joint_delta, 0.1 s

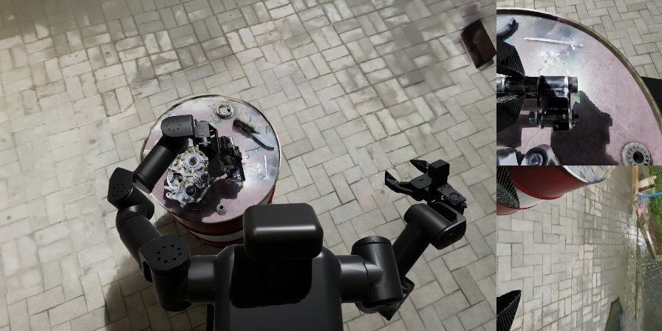R joints 7 -10 -46 -130 25 50 87, 376 -446 212, 76 30 -57, 37 -93 1, 95. L joints -54 39 -61 -74 -31 -52 -63, 446 109 70, -3 -37 -93, -17 92 -36, 20. Camera -19 53 1298, 34 0 -94, -1 -100 -1

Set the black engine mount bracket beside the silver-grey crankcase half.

L498500503498503500501480
